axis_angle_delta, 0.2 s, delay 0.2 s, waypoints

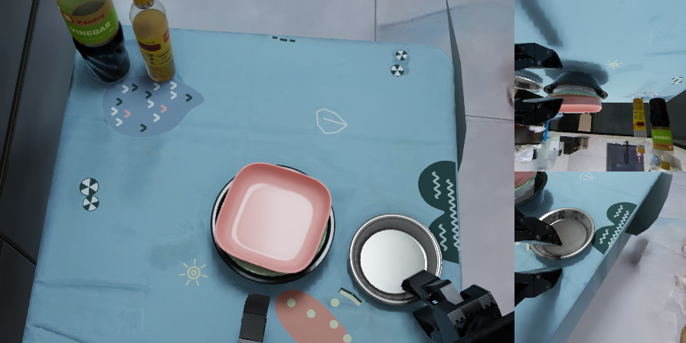R 336 -213 24, 41 23 -88, -76 -44 -47, 7. L 298 -10 60, 92 -10 -37, 37 -4 93, 14. Camera 152 -21 924, 35 2 -93, 7 -100 0

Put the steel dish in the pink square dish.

right position: 0.1 1.3 5.4; rotation: -0.48 0.88 0.00 4.3; gripper: 0.0
left position: 0.0 0.0 0.0; rotation: 0.97 -0.24 -0.02 0.1; gripper: 1.4
